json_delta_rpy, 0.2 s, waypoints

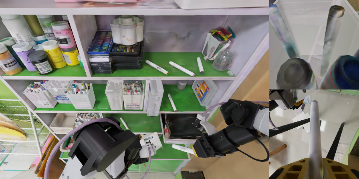R 232 -231 131, 0 41 -91, 20 -89 -41, 15. L 336 -40 -68, 63 -50 -59, -77 -35 -53, 76. Camera 61 3 605, 73 1 -68, 1 -100 0

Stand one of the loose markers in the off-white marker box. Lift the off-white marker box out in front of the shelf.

{"right": {"position": {"x": 12.5, "y": 13.3, "z": 1.5}, "rotation": {"roll": 1.1, "pitch": -2.9, "yaw": 1.6}, "grip": 0.00}, "left": {"position": {"x": 1.5, "y": -21.3, "z": 41.2}, "rotation": {"roll": 4.5, "pitch": -7.8, "yaw": -11.2}, "grip": 0.36}}
